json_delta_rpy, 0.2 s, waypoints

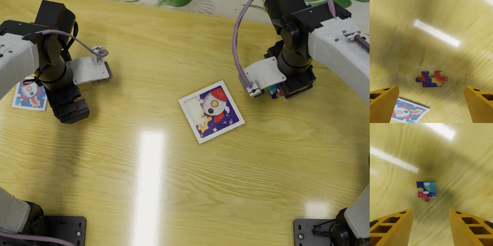R 319 -194 52, 4 -2 -100, 91 41 3, 43. L 288 255 34, -1 0 -100, -91 -41 1, 84. Camera -6 -9 857, 27 2 -96, 1 -100 -2

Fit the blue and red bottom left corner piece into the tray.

{"right": {"position": {"x": -5.9, "y": -3.4, "z": -17.9}, "rotation": {"roll": 0.4, "pitch": 2.9, "yaw": 0.0}}, "left": {"rotation": {"roll": 0.0, "pitch": 0.0, "yaw": 0.1}}}
